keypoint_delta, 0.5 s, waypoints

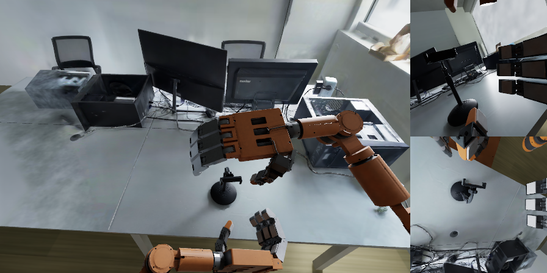R 103 462 353, 14 96 23, 71 7 -70, 114, tips -129 -30 147, -226 -162 111, -204 -195 108, -176 -221 95. L 122 678 289, -18 1 98, 89 -42 16, 61, tips -134 57 131, -155 126 130, -129 152 129, -104 177 117. Base. Camera 764, 0 68 73, 100 -1 0

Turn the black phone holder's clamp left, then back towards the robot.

R500500500t500500500i500500500m501500501r500500500 L500500500496502499504498501t500500500i500500500m500500500r500500500 B523508500
